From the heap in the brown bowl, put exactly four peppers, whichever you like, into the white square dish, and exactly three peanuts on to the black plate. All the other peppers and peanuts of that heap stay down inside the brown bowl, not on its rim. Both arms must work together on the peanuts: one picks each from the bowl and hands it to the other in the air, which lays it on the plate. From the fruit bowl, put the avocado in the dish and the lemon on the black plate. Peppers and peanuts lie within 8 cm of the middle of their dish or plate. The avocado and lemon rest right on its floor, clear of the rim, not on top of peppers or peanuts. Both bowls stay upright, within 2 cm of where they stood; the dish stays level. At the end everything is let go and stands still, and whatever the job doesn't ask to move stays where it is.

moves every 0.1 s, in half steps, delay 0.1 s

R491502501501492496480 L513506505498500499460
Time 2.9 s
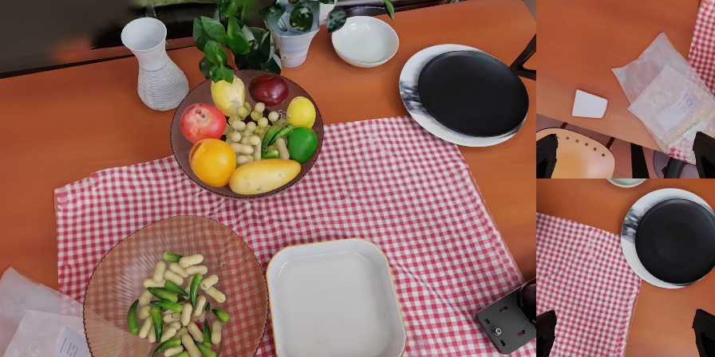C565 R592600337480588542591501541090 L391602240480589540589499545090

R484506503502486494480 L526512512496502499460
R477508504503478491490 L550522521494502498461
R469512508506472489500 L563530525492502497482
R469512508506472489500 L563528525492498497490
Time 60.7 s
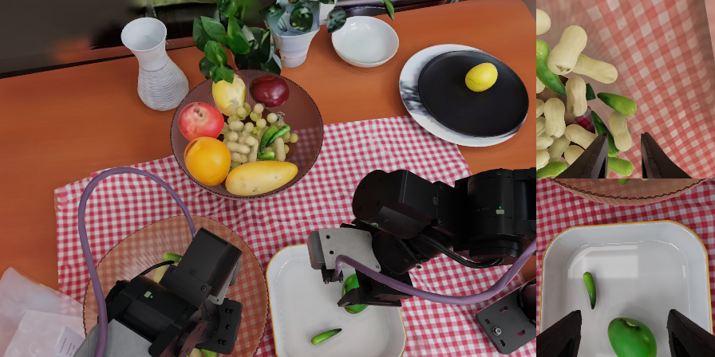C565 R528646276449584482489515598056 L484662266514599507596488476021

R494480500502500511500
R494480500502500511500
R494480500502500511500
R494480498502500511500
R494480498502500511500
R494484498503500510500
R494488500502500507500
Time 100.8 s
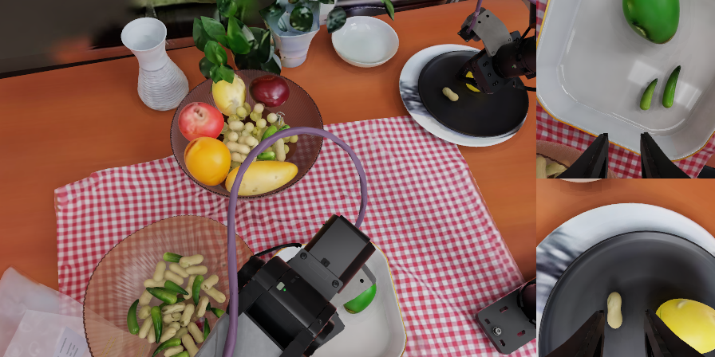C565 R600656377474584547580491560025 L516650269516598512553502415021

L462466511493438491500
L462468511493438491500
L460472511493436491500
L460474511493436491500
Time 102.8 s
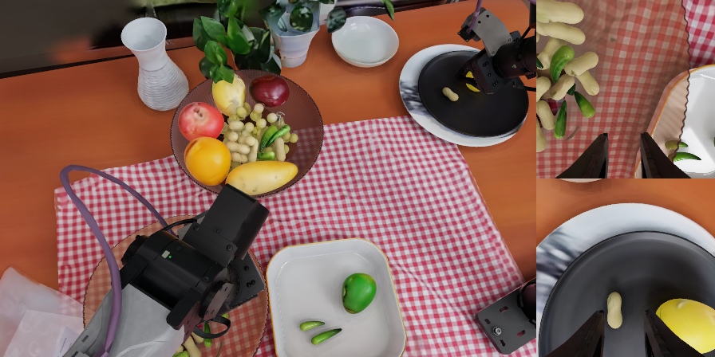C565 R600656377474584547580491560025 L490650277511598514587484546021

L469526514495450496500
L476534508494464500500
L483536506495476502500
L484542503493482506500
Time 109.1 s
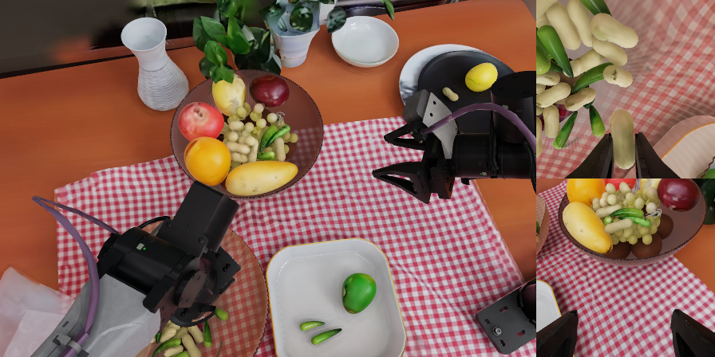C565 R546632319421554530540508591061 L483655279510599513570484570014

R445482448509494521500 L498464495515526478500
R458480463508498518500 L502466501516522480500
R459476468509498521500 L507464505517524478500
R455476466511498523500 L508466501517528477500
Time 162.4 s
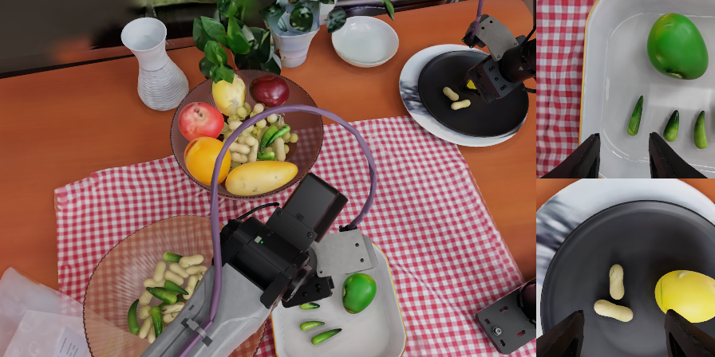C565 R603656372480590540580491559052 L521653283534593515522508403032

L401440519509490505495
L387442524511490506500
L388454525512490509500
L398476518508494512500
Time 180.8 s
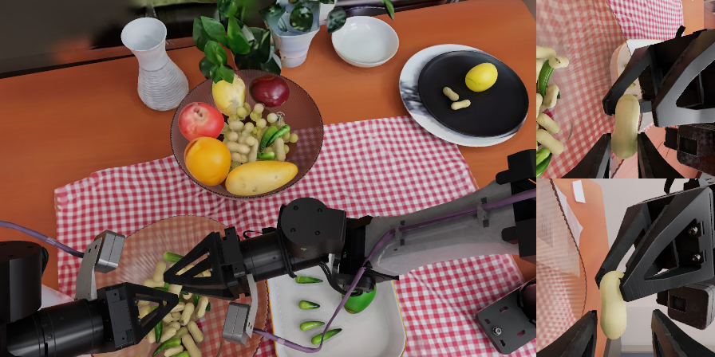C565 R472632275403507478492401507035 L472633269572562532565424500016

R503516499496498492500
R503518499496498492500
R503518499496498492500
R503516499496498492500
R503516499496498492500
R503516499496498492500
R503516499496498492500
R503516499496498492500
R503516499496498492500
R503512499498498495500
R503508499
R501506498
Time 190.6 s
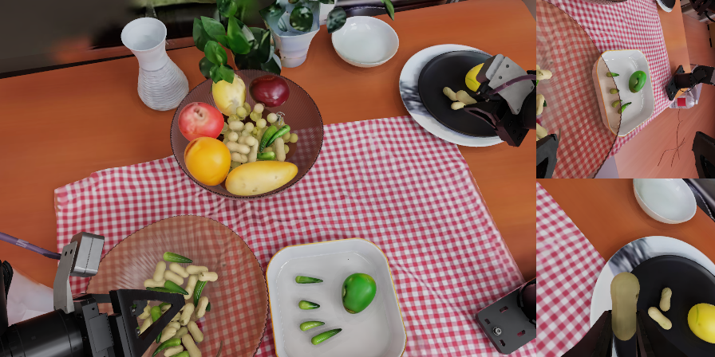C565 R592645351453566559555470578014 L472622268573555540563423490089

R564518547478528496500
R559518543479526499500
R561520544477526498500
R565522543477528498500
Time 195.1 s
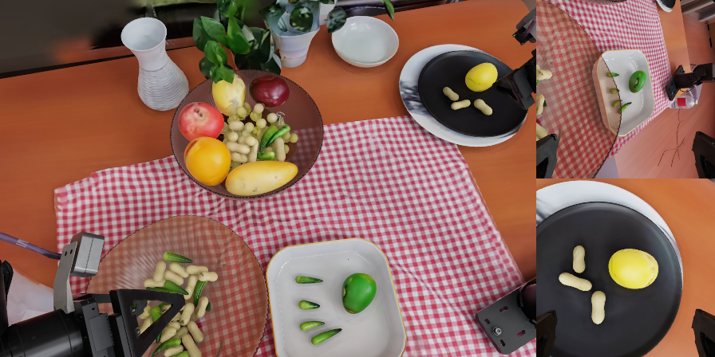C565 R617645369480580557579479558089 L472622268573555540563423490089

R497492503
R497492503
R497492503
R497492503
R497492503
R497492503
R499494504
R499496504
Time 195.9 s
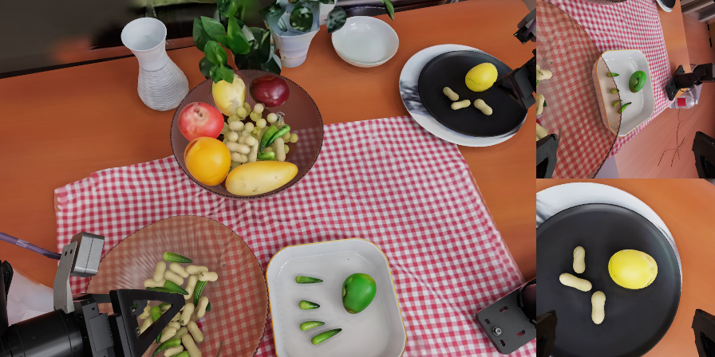C565 R617644369479579557579479558089 L472622268573555540563423490089

hold
hold
hold
hold
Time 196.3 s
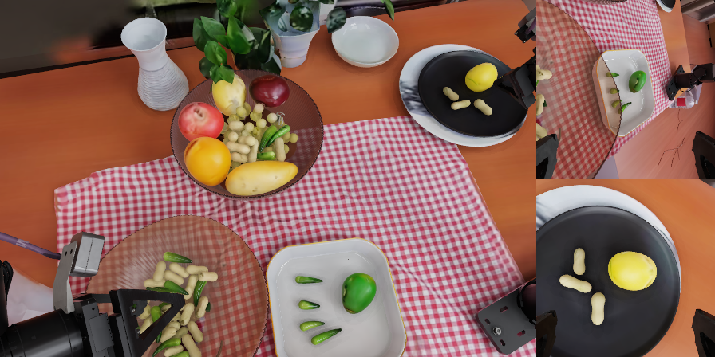C565 R617644369479579558579479558089 L472622268573555540563423490089

hold
hold
hold
hold
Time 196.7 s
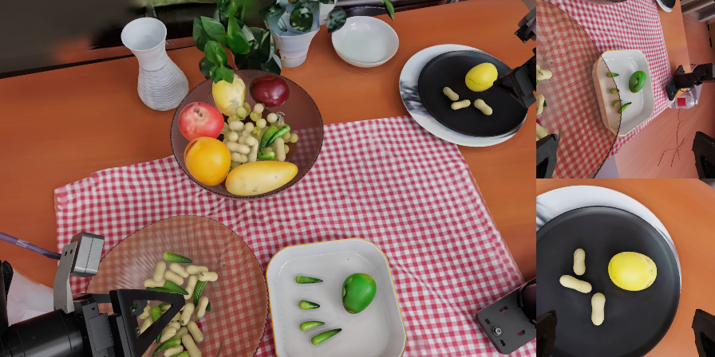C565 R617644369479579558579479558089 L472622268573555540563423490089

hold
hold
hold
hold
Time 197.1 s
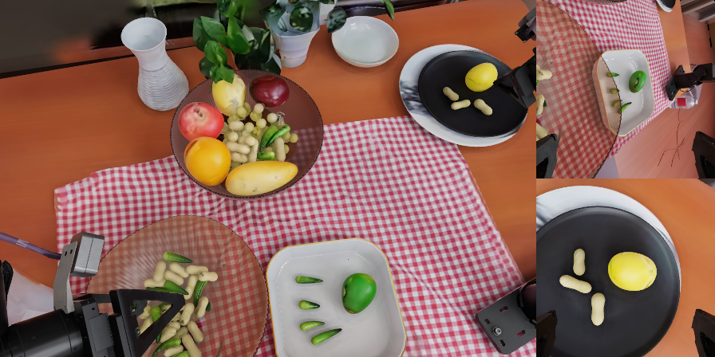C565 R617644369479579558579479558089 L472622268573555540563423490089

done
